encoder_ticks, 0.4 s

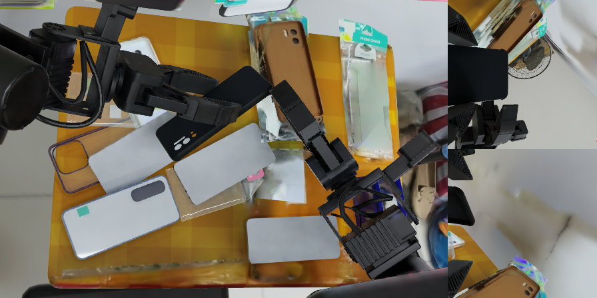R joints 28 -38 19 -133 -83 -6 -10, 396 -104 160, 87 46 -20, 4 -46 -89, 100. L joints -25 30 -26 -101 58 64 -43, 378 -32 150, -8 -96 -26, -65 -15 74, 78. Camera 154 194 903, 19 -27 -94, -6 -96 27
2369,1615,2261,536,1106,1978,1932,100,1765,2392,1757,896,2710,2778,1559,78

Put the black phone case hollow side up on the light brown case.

2412,1687,2287,555,1048,1942,2053,100,1850,2278,1941,916,2884,2896,1794,67
